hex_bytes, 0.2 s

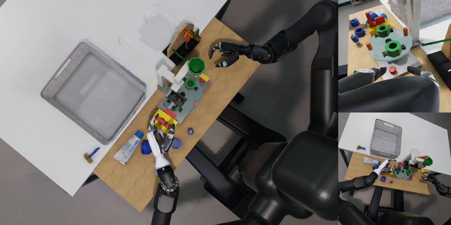R 180 1233 330, -72 44 -54, -52 17 84, 35, tips -30 94 161, -35 147 176, -32 94 110, -52 98 108, -68 101 103. L -11 1158 86, 59 -9 80, -81 1 59, 57, tips -7 103 161, -6 180 165, 9 105 109, 27 109 111, 48 115 108. Camera 1351, 0 99 10, 100 0 0

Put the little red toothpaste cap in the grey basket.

74A7DF92082D7DD6EF51F800800800800800800800800800800800800800800800800800800800800800059800800800800800800800800800800800800800800800
